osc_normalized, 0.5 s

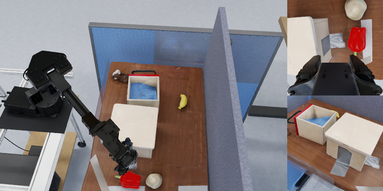R 328 -189 123, -1 30 -95, -3 -95 -30, 55. Camera 430 -474 834, -10 58 -81, 99 16 -1

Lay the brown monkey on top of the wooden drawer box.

[-0.096, 0.354, 0.044, -0.054, 0.002, 0.005, -1.00]
